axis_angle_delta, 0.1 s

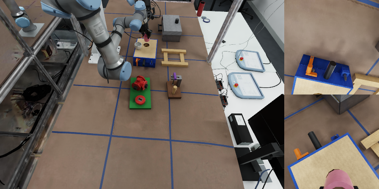R 390 32 204, 17 27 -95, 84 -55 -1, 50. L 395 266 222, 16 -53 -83, 96 28 1, 80. Camera 421 -1147 986, -3 58 -82, 100 6 1

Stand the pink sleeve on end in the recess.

right position: -0.1 0.5 -0.3; rotation: -0.97 -0.17 -0.19 0.3; gripper: 0.9
left gripper: 8.0
